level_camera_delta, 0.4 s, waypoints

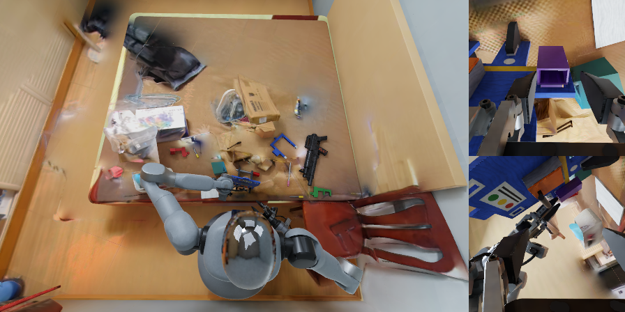R 143 1304 113, -73 7 68, -31 85 -42, 74. L -33 1307 254, 2 97 24, -98 -3 21, 46. Camera 1454, 1 95 32, 100 -1 0

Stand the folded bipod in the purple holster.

R585444540510491482501 L425451521502506498501
